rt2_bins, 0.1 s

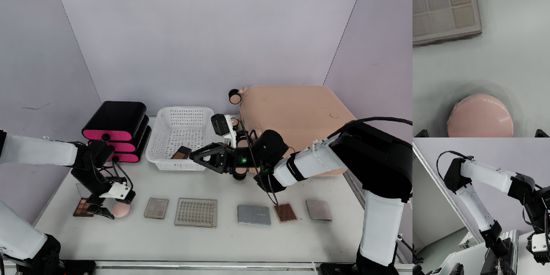R 198 30 289, -23 94 24, 79 33 -52, 27. L 209 301 39, -8 -33 -94, -97 26 -1, 80. Camera -166 0 682, 75 1 -67, 1 -100 0

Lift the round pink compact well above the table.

0 128 128 128 128 129 128 183 128 128 127 128 128 128 33
